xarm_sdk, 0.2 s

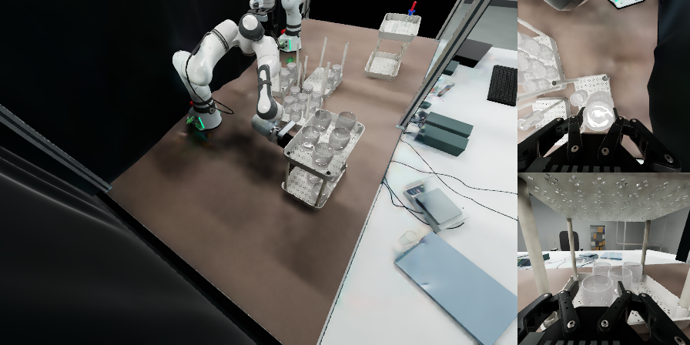R 661 -528 85, 99 -13 -11, -13 -99 0, 81. L 106 -16 294, -1 -3 -100, -100 7 1, 61. Camera 854 -1148 861, -37 44 -82, 83 56 -7
right.set_servo_cartesian([660.9, -528.0, 85.3, 179.4, -83.7, -6.9])
right.set_gripper_position(783)
left.set_servo_cartesian([105.5, -16.4, 294.5, 179.7, -1.6, -93.9])
left.set_gripper_position(584)

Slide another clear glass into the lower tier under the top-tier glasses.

right.set_servo_cartesian([612.4, -516.6, 104.2, 188.4, -83.5, -15.5])
right.set_gripper_position(781)
left.set_servo_cartesian([143.7, -15.5, 347.9, 175.2, -5.3, -90.3])
left.set_gripper_position(199)
